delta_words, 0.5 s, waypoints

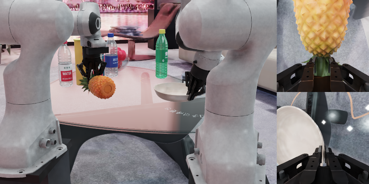R 203 366 1238, -22 89 39, 45 45 -77, 6. L -200 347 1397, 0 100 0, -86 0 -52, 22. Camera 399, 0 27 96, 100 0 0

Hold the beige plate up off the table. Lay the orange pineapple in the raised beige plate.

R up 46 close 6 L up 83 near 1 tipaway 0 close 22
